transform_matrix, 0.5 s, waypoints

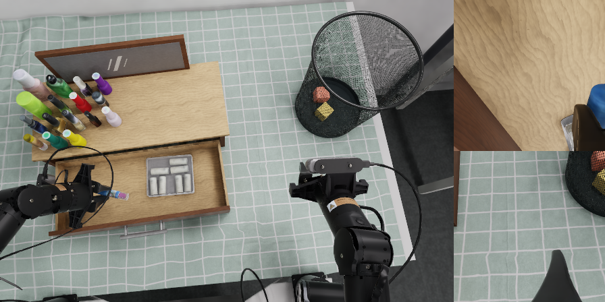R 254 -305 215, 71 -3 -71, -3 -100 0, 54. L 263 170 90, 20 -33 -92, 91 -29 30, 17. Camera 124 -103 842, 28 -3 -96, -9 -100 1
right matrix: 0.706 -0.034 0.707 0.254 -0.023 -0.999 -0.026 -0.305 0.708 0.002 -0.706 0.215; gripper: 0.054
left matrix: 0.366 0.909 0.201 0.263 0.899 -0.290 -0.329 0.170 -0.241 0.301 -0.923 0.090; gripper: 0.017

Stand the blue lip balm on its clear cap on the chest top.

right matrix: 0.706 -0.035 0.707 0.254 -0.023 -0.999 -0.026 -0.305 0.708 0.001 -0.707 0.215; gripper: 0.055
left matrix: 0.649 0.314 0.693 0.304 0.661 -0.685 -0.308 0.172 0.378 0.658 -0.652 0.144; gripper: 0.000
